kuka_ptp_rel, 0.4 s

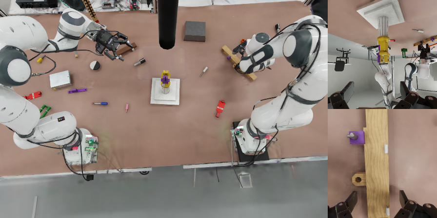R joints 1 16 -7 -149 -22 170 -17, 451 -568 24, 8 -11 -99, 55 -82 14, 77. L joints 20 13 -37 -121 -60 97 -48, 399 169 319, -49 -81 -32, 86 -51 -1, 84. Camera -177 11 1164, 29 -1 -96, -6 -100 0

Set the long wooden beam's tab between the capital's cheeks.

R: PTP_REL {A1 -0.10, A2 0.04, A3 0.09, A4 0.08, A5 0.01, A6 -0.03, A7 -0.03}
R: GRIP(78.1)
L: GRIP(83.7)
